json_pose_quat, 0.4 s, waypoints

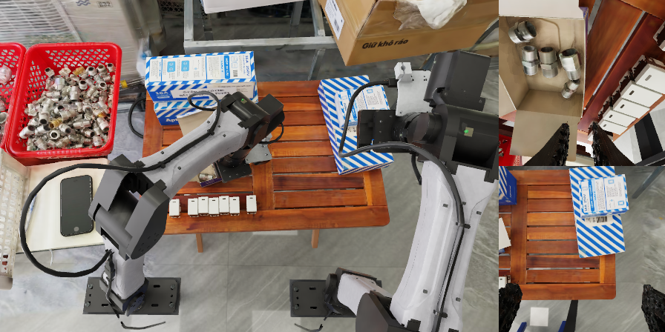R 274 -268 316, 47 2 -88, 2 -100 -1, 94. L 275 37 104, 2 27 -96, -92 -37 -12, 21. Camera -17 -25 900, 35 0 -94, 1 -100 1
{"right": {"position": [0.274, -0.268, 0.316], "rotation": [0.007, -0.970, -0.010, -0.242], "gripper": 0.094}, "left": {"position": [0.275, 0.037, 0.104], "rotation": [0.119, -0.824, 0.549, 0.070], "gripper": 0.021}}

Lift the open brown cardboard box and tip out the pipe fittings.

{"left": {"position": [0.273, 0.042, 0.104], "rotation": [0.118, -0.820, 0.554, 0.084], "gripper": 0.020}}
